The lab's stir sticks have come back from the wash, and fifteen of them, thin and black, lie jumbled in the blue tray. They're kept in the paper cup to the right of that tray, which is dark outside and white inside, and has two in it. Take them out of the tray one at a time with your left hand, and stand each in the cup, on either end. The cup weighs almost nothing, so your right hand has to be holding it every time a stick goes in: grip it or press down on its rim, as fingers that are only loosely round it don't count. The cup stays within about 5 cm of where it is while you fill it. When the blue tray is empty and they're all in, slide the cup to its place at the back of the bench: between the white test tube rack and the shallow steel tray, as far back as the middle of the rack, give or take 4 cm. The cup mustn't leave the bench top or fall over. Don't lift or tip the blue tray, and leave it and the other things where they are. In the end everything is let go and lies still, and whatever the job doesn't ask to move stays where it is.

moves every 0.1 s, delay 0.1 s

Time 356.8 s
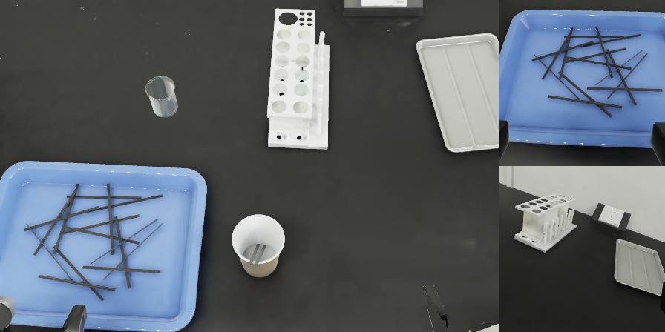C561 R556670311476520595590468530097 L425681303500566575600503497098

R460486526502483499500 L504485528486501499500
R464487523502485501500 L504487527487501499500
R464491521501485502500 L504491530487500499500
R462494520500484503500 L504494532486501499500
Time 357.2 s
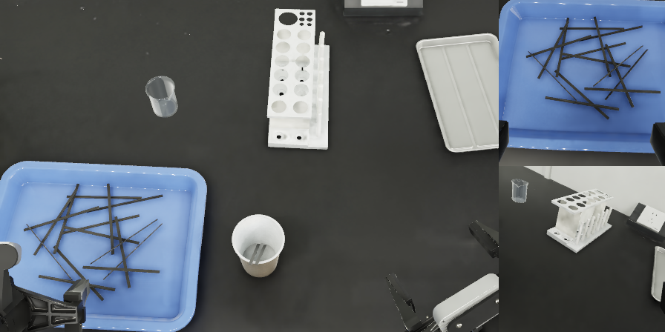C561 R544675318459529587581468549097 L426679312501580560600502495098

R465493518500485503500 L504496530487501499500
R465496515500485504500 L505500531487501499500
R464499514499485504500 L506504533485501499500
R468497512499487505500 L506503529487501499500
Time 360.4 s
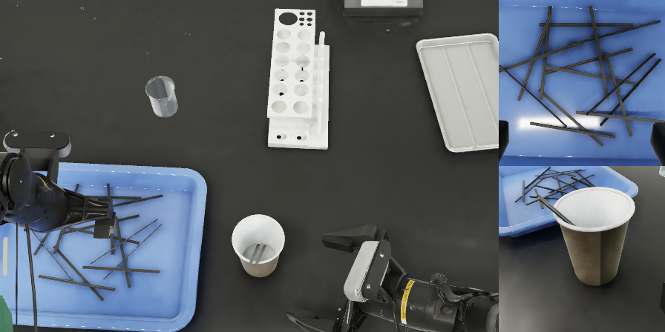C561 R511699319417540539543501590097 L429688334501597523600500494098

hold
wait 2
R489504509 L506505503498508501495
R478508518499502500500 L513510506495516503495
R469515522 L518514508493521504495
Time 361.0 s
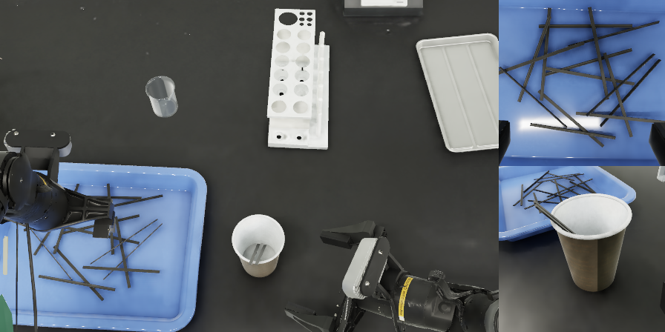C561 R508698322416538539543500590097 L431688335501597523599501489094

R467521520498503499500 L520518507491523504495
R477518514498502498500 L514515504493517503495
R480516511 L514515504493518503495
R481514511 L516515505492520503495
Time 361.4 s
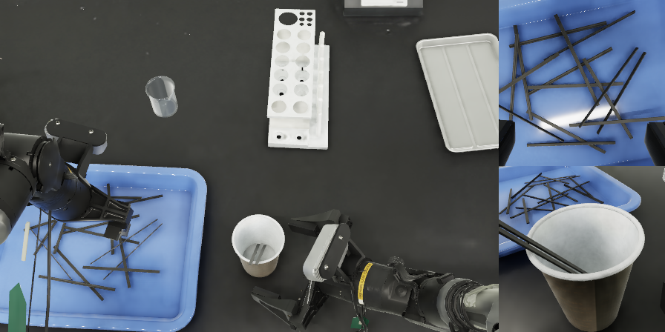C561 R498703327417539540544502590097 L436692338502599516595504468087

R483512509500500498495 L520517506491524503495
R487510507500500498495 L521518505491525503495
R493506504500500498495 L520518504492523503495
R497504503500500499495 L518515502492521502495
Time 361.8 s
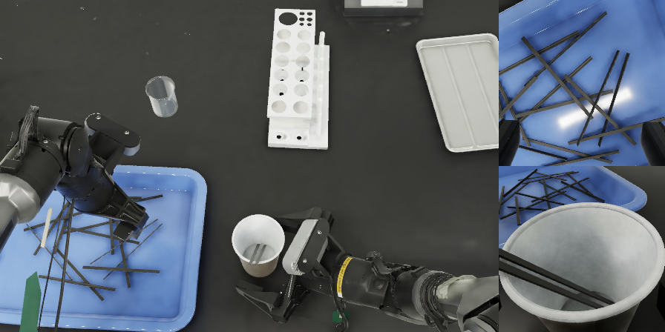C561 R493706329417539540544502590092 L441696341501600510585504447081

R499503502500500499495 L516512501493517502495
R500502501500500499495 L510508498495511501495
R500501501501500499495 L509506497495509501495
R500500500501500499495 L507506496496508501495
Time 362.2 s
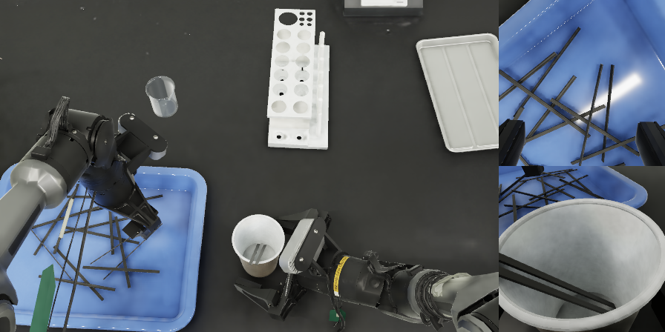C561 R493707330418540540545502589084 L446700344500600506574503433073

R500500500501500499495 L508506497496509501495
R500500500500500499495 L508506497495509501495
L508505497495509501495
L507505497495509501495
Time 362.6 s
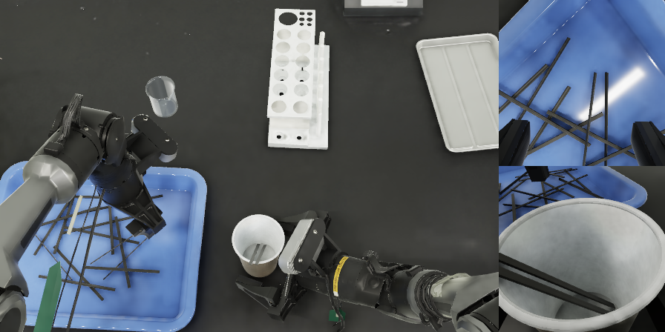C561 R493707330418540540545501589078 L448702345500600503568503427066

R500499500500500500495 L505503495496507500495
R499499500500500500495 L503502494497504500495
R499499500500500500495 L502500493497502500495
R500499500500500500495 L502500493497501500495
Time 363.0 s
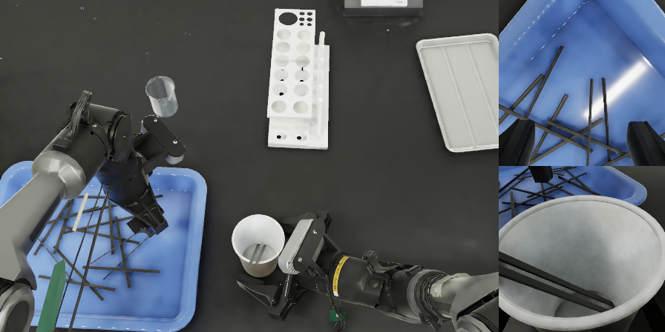C561 R493707330418541540545501589073 L449703345500600503564502423060

R500499500500500501495 L502500493497501500495
R500499500500500501495 L501500493497501500495
R500499500500500500495 L501500494498501500495
R500499500500500500495 L501500496498500500495
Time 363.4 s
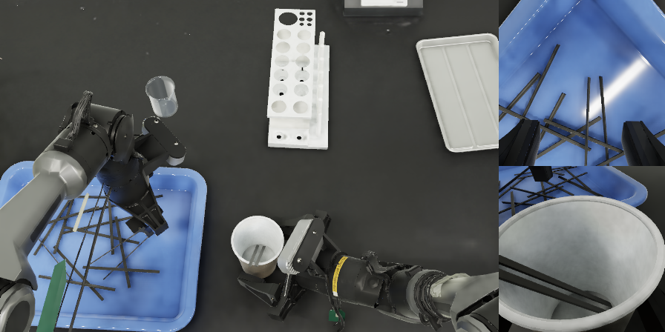C561 R493707330418541540545501589067 L449703345499600501564501423054

R500499500500500501495 L501500497499500499495
R500499500500500500495 L501500498499500499495
R500499500500500500495 L500500499500500500495
R500499500500500500495 L499500499500500500495
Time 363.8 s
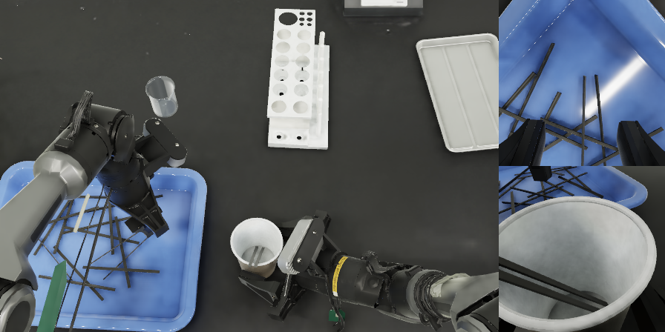C561 R493707330418541540545501589061 L449703344500600500563500422047

R500499500500500500495 L499500499500500500495
R500499500500500500495 L499500499500500500495
R500500500500500500495 L499500499500500500495
R500500500500500500495 L499500499500500500495
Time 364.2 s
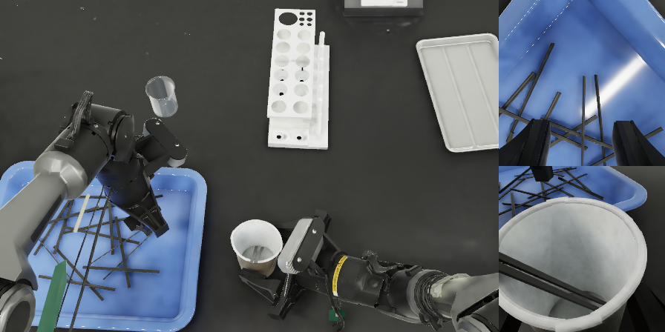C561 R493707330418541540545501589056 L449703344500600500563500422040

R500500500500500500495 L499500500500500500495
R500500500500500500495 L500499500500500500495
R500500500500500500509 L500499501500500500495
L500499501500500500495
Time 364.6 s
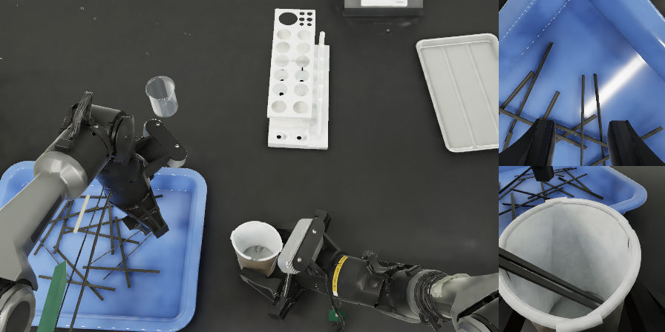C561 R493707330418541540545501589053 L449703344500600500563500422032

L500499501500499500495
L500499500500500500495
L500499501501500500495
L500499501501500500495
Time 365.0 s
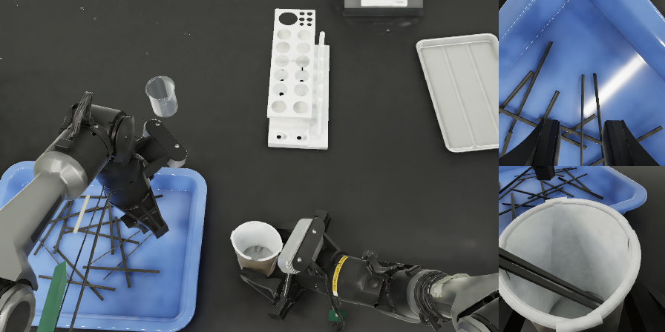C561 R493707330418541540545501589054 L449703344500600499563500422026

L500499501501500500495
hold
hold
hold
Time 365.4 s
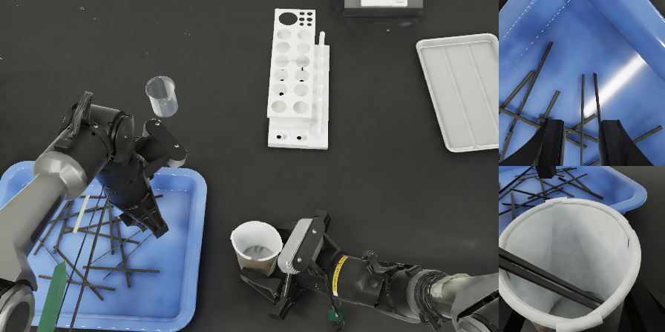C561 R493707330418541540545501589054 L449703344500600500563500422021

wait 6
L500516499
L500531498
L500530499
L500529500
L501527500
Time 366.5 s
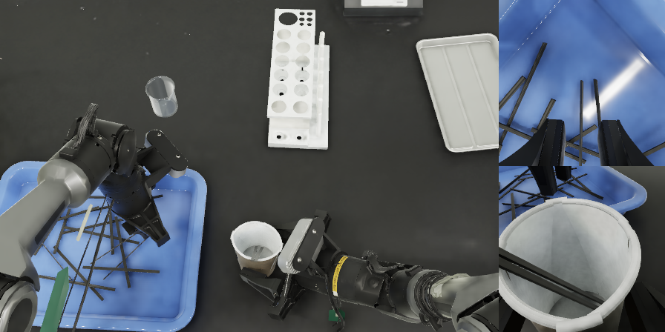C561 R493707330418541540545501589054 L449709343500600500563500422021

L501523500
L501519500
L501512500498500500495
L501508500498500500495
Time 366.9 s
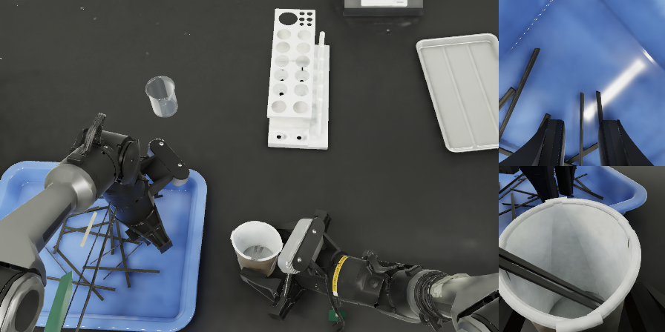C561 R493707330418541540545501589054 L449715343500600501563501422019

L501507500498500500495
L501506500499500500495
L501506500499500500495
L501506500498500500495
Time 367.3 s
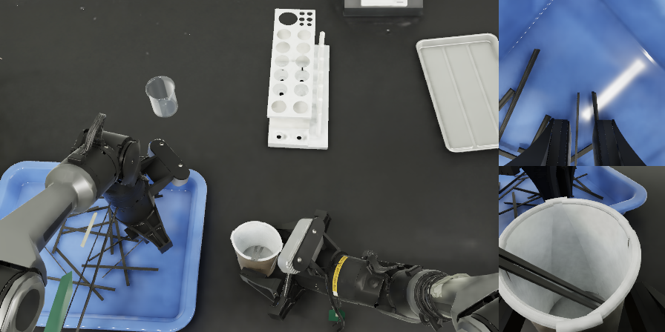C561 R493707330418541540545501589054 L449715343500600501563501422012

L501506500499500500495
L500505499499500500495
L500505499499500500495
L500505499
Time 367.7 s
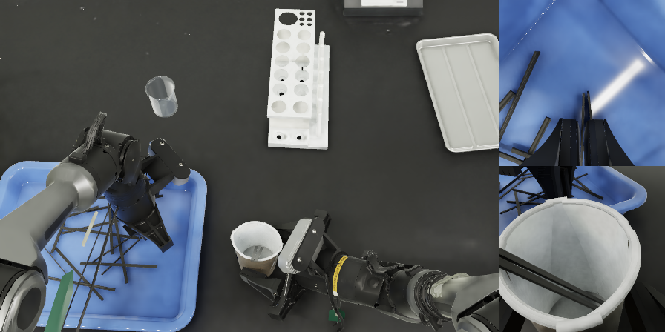C561 R493707330418541540545501589054 L449715343500600500563500423001

L500505499
L500504499
L500504499
L500499499499500500509
L500493499
L500485499
L500478499
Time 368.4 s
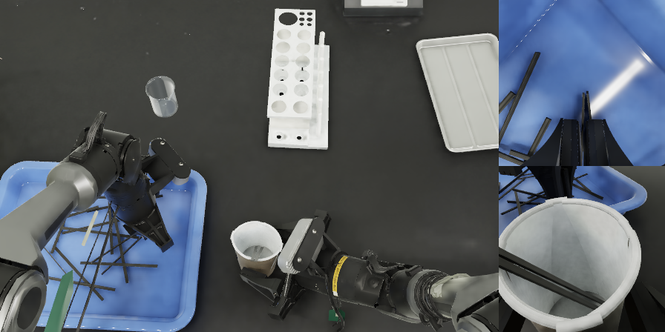C561 R493707330418541540545501589054 L449715343500600500563500423001

L500468499
L500460500
L500465501
L500475501
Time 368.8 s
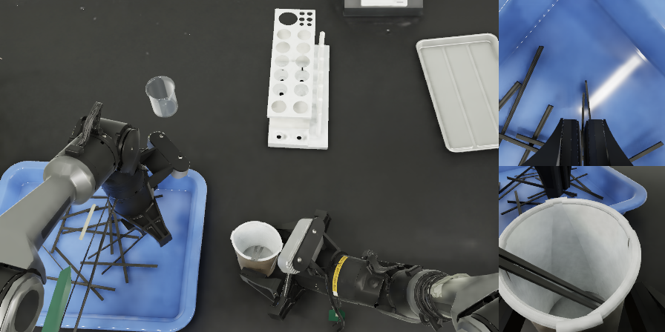C561 R493707330418541540545501589054 L449709343500600498563499423001

L500484500
L500486500
L500486500
L500486500
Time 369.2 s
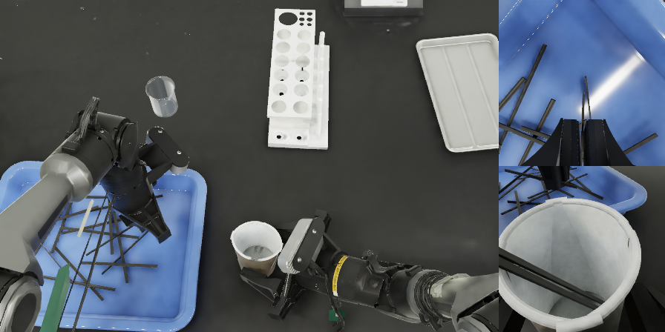C561 R493707330418541540545501589054 L449707343500600498563499423001

L500489500
L500493500
L500497500
hold
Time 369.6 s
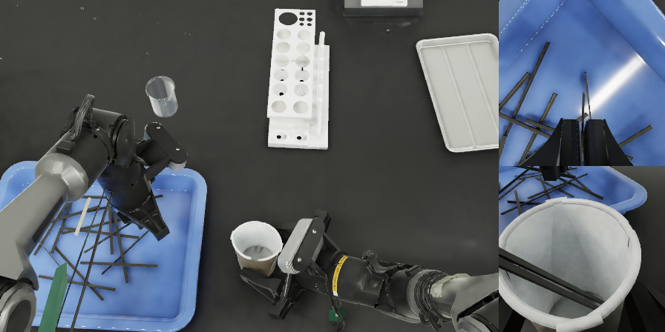C561 R493707330418541540545501589054 L449705343500600499563499422001

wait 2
L510491501508501500500
L520483502516501499500
L528477501522502498500
L531476502524502497500
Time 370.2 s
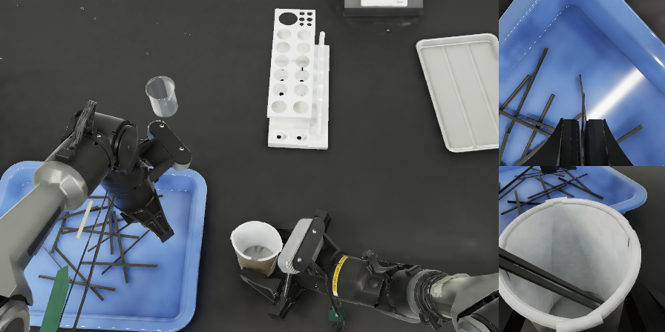C561 R493707330418541540545501589054 L453700343501600508562506422001

L530476502524503495500
L530476503524503493500
L530475503524503491500
L531474503524503490500
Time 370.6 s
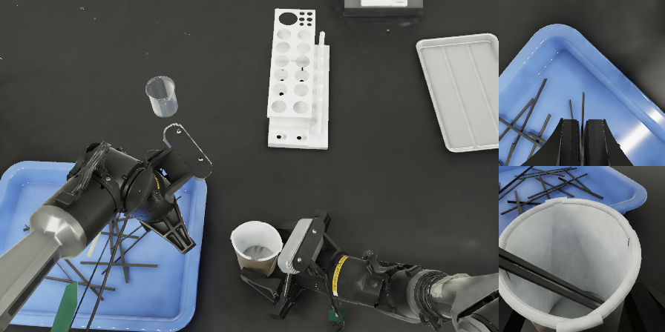C561 R493707330418541540545501589054 L462691341508595532561521424001

L532472503523503488500
L532471503523503487500
L532470503523504485500
L533470503523504484500
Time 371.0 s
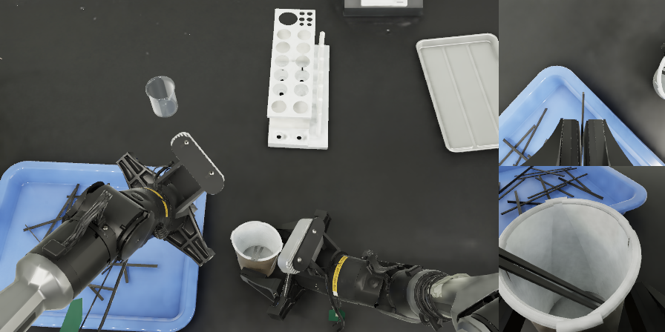C561 R493707330418541540545501589054 L471683339519584551563529428001

L534469503522505482500
L535467503521506481500
L535466502520506479500
L535465502519507478500
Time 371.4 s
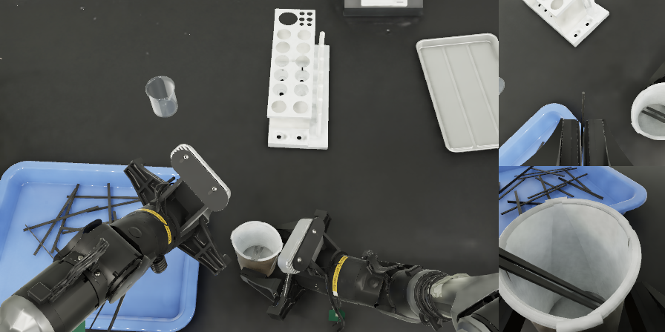C561 R493707330418541540545501589054 L479673337535567566567531432001

L535465501518508477500
L536464501518508476500
L537465501516509475500
L538465501515510474500
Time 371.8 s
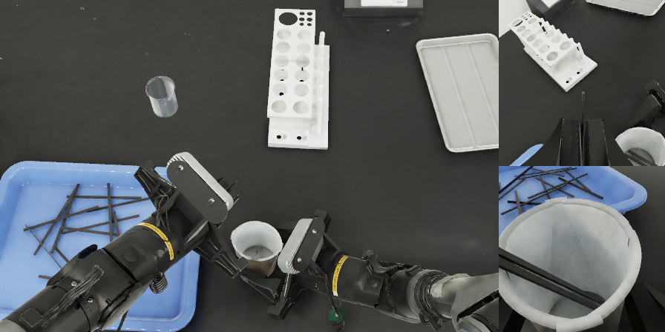C561 R493707330418541540545501589054 L487666336551548571569526433001

L541470500512512473500
L544475499509514473500
L541496502503513474500
L536512504498513474500
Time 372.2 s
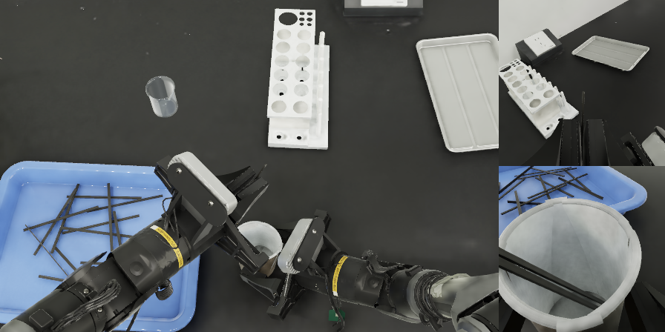C561 R493707330418541540545501589054 L496660336565531570569516429001

L523525501498510481500
L511530498500507486500
L504528496502505490500
L502521497504503491500
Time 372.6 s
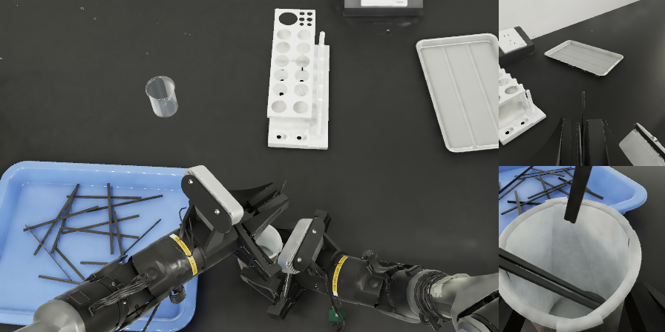C561 R493707330418541540545501589054 L501674335574527562564501423001

L501513498505502492500
L501507499505501492500
L501504500505501492500
L502499501505501492500
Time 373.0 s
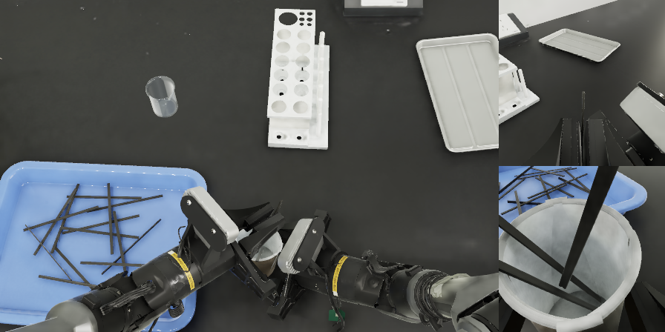C561 R493707330418541540545501589054 L500682333575527561563500423001

L502497501506501493500
L502496501506500493500
L502496501505500493500
L502496501505500493500
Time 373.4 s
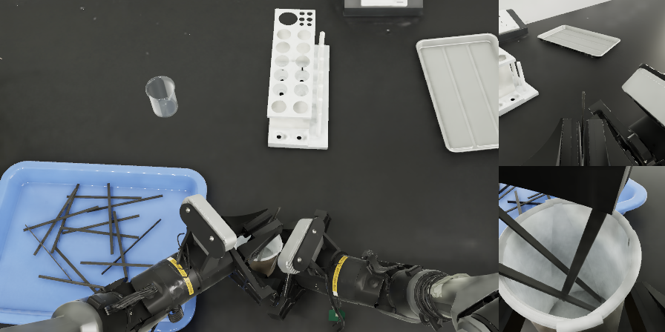C561 R493707330418541540545501589054 L499685333574527561563500423001

L503496501505501493500
L503495501506501493500
L503492501506501493500
L503489502506501493500
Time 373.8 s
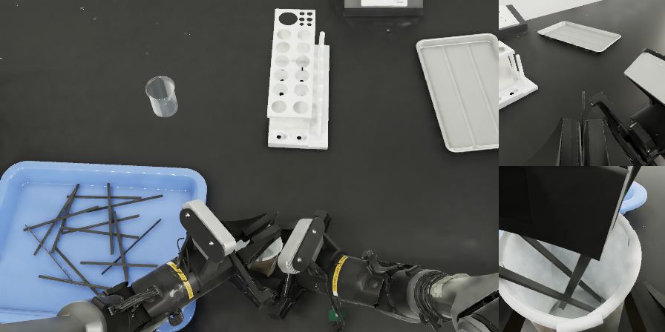C561 R493707330418541540545501589054 L499688333575527561563500422001

L503488502505501493500
L503488502505500493500
L503488502505501493500
L503488502505501493500
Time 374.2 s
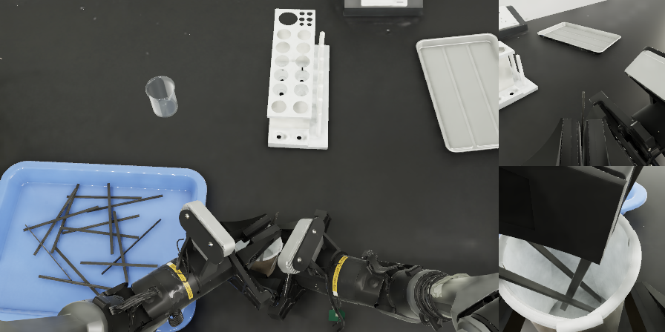C561 R493707330418541540545501589054 L499687333575525561563500422001

L503488501504501494500
L502490500503501496500
L501493500502500498500
L501496500
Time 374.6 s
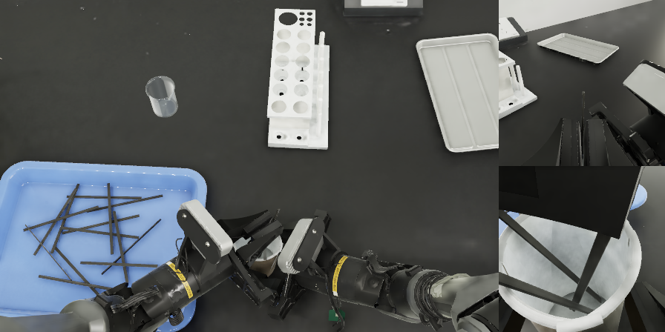C561 R493707330418541540545501589054 L500685333576520561563499422001

L501497500
L501498500
hold
hold
L500499500501500500514
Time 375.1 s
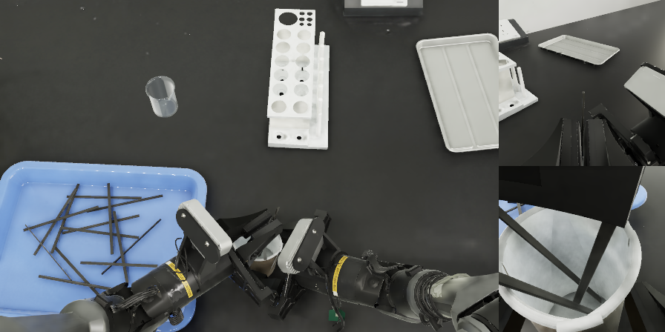C561 R493707330418541540545501589054 L499685334576520562563499423001

L500499499501500500511
L500499499500500500505
hold
hold
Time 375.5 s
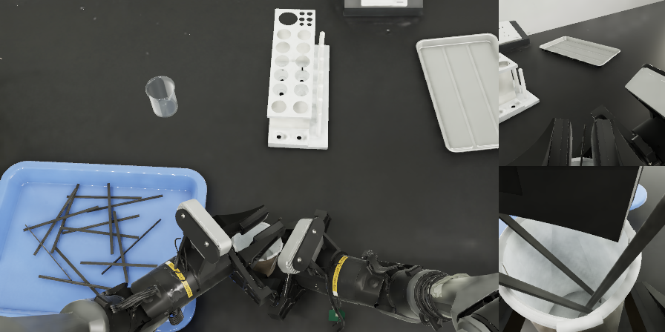C561 R493707330418541540545501589054 L499685334576519562563500423012

hold
L497497497496498499500
L493494495491496497500
L487493494485492496500
L483494493481490495500
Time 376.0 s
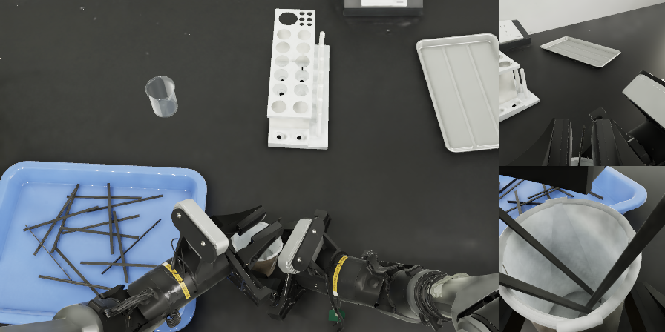C561 R493707330418541540545501589054 L498682333575520563565496424012

L480497494479488495500
L478500495478487495500
L478504496478486495508
L477506497478485495508
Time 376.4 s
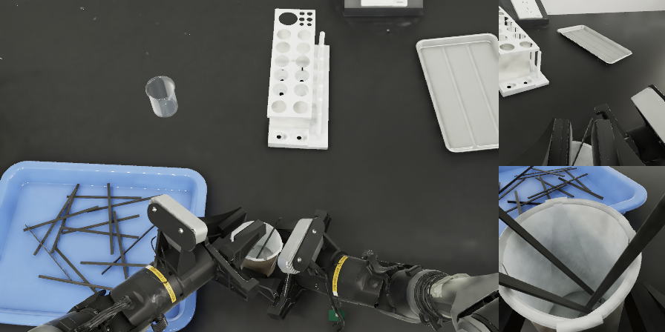C561 R493707330418541540545501589054 L492679331567530568574478436014

L478509498479485495500
L478510499479485495500
L479510499479485495500
L480509500479484495500
